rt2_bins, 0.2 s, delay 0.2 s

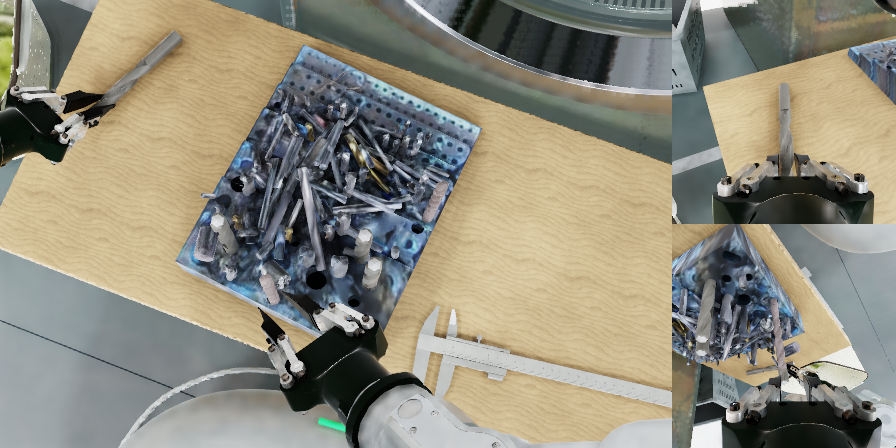R 269 113 469, 32 64 -69, -83 55 13, 24. L 441 410 263, 65 -29 -71, -40 -91 1, 16. Camera 202 34 1221, 20 7 -98, 34 -94 0

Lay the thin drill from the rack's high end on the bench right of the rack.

0 128 128 124 127 122 134 193 128 128 128 127 128 128 174
